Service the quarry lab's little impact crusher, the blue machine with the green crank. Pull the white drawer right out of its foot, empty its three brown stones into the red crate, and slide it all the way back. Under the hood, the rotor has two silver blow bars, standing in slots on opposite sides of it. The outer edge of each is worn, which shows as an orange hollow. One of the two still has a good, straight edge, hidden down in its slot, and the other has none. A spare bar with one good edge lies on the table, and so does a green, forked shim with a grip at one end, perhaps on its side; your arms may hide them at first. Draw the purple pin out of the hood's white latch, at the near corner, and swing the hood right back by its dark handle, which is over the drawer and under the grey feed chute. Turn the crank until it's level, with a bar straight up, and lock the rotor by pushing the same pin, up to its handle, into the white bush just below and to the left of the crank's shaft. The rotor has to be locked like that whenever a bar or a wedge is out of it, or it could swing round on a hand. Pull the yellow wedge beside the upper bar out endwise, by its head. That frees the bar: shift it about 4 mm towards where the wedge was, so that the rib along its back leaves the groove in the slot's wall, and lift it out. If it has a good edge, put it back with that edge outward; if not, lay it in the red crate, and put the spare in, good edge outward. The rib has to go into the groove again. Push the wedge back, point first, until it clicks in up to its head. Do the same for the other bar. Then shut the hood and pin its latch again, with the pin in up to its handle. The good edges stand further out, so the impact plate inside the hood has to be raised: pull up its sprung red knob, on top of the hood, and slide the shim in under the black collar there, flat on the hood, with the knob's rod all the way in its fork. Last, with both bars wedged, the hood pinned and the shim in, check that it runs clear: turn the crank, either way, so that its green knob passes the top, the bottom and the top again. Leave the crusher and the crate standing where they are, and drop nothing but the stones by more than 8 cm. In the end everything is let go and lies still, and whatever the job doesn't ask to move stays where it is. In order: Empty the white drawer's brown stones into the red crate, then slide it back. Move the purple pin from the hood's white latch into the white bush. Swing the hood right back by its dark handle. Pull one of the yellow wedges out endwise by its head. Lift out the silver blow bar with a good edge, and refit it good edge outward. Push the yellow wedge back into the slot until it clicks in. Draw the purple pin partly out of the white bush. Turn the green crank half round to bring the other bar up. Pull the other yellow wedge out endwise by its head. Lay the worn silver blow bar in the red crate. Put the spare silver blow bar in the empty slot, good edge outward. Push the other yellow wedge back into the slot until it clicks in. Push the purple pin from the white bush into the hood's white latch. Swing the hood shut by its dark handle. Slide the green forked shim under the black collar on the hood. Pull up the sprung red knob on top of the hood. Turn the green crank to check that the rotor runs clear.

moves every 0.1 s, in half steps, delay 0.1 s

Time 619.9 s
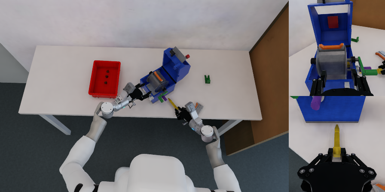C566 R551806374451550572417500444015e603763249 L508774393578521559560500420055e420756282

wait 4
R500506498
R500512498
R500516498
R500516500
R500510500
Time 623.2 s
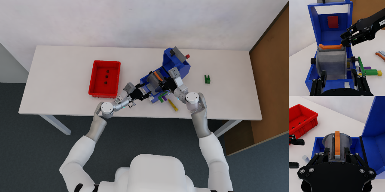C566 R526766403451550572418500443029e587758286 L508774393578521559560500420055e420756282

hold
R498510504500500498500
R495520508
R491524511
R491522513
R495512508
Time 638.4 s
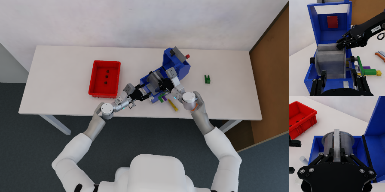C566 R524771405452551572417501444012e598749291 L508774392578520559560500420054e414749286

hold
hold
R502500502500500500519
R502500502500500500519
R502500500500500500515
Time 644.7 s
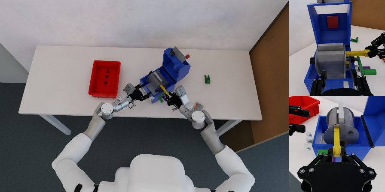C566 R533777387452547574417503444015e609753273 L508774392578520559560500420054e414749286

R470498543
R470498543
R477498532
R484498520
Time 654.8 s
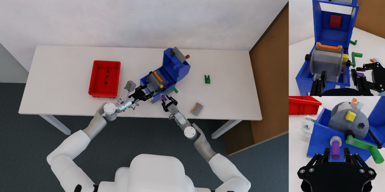C566 R532792386452520586423538448028e608757264 L510773392578522559562492422054e410743290

R508496477 L481510510517506509500e502502500
R521494462498498500500 L492506505508504505500
R528492453496498502500 L498506500
R519478470485500507500 L502504498
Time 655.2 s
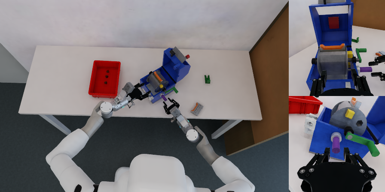C566 R536791379452521585423537447028e612755261 L507774393579521558560500420054e409742291

R507464489475502510500 L502502498
R499436508465504515500 L502502498
R499424516455504518500 L502502498
R491420529465502517500 L502504498
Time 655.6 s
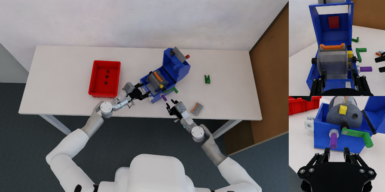C566 R538785378452541577418511443028e615752262 L507774393579521558560500420054e409742291

R483430540475502512500 L502504498
R465454553487502507500
R454466570498500504500
R459482556
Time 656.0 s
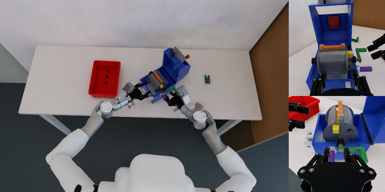C566 R533776388451548573417500444028e611753272 L507774393579521558559500420054e409742291

R471488537
R485492517
R490494505
R494496503
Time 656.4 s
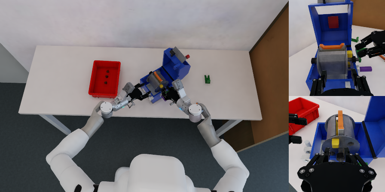C566 R530775393450547573417499444028e606753278 L507774393579521558559500420054e410742291

R494498501
R496496500
R494496501
R494496501
R496496500
R496496500
R494496501
R494496501
R496496500
R496496500
R489500509
R482502520
R476502524
R476500526
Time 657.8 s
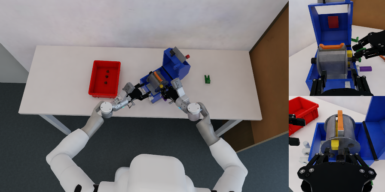C566 R528776396451548573417499444028e604753280 L507774393579521558559500420054e410742291

R483498516
R490494505
R494496501502500500471
R494496501502500500471
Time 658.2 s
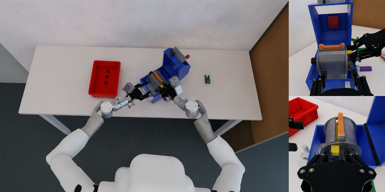C566 R527777397451548573417499444017e602753282 L507774393579521558559500420054e410742291

R494494503502498500483
R494496501502498500485
R501496492502500500485
R507496483502500500485
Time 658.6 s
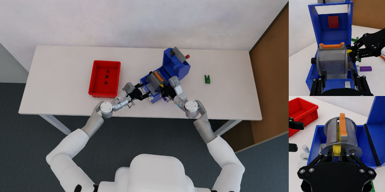C566 R527777397451548573417500444015e603753281 L507774393579521558559500420054e410742291

R521496462
R533496445
R544496428
R549498419
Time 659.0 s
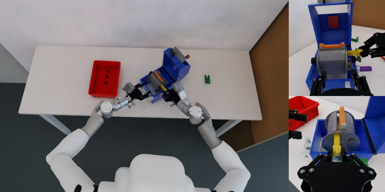C566 R534777387451548573417500444015e611752272 L507774393579521558559500420054e410742291

R555498413
R556498411
R552514427
R543530446498498500490
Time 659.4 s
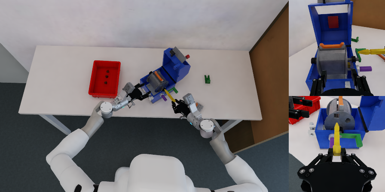C566 R546777371451547574417501444015e621748257 L507774393579521558559500420054e410742291

R534570477
R530598503498498498490
R518618519494500497490
R502612526
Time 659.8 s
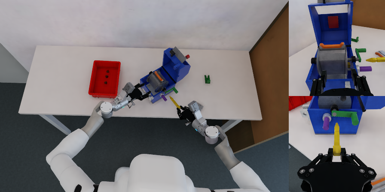C566 R553795370452550572417500444015e622747253 L507774393579521558559500420054e410742291

R490574525
R490546519
R491514513
R492500505
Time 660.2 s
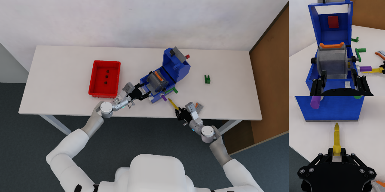C566 R552807373452551572417500444015e618751256 L507774393579521558559500419054e410742291

R492494503
R492494503
R492494501
R494496501
R494496501
R494496501
R494496501
R494496501
R494496501
R496498500
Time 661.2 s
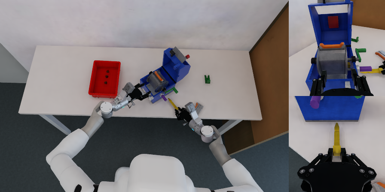C566 R551807373452550572417500444015e617752257 L507774393579521558559500419054e410742291

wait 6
R500504500
R500512500500500498490
R500516500
R500516500
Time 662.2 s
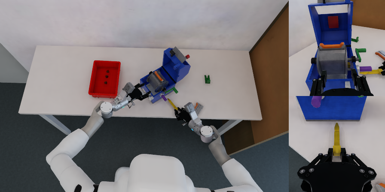C566 R551808373451550571418500443015e617752257 L507774393579521558559500419054e410742291

R502510500
R502506500
R502502500498500500515
R502502500498500500515
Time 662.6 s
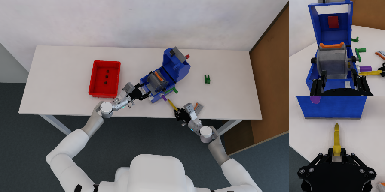C566 R551809373451550571418500443016e616752257 L507774393579521558559500419054e410742291

R502500500500500500513
hold
R504486498
R504472496
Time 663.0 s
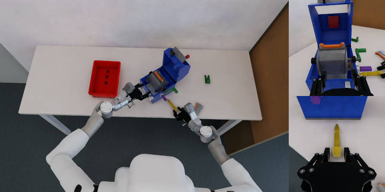C566 R550808373451550571418500443029e617752257 L507774393579521558559500419054e410742291

R502434496
R500406496
R489380509
R480374520
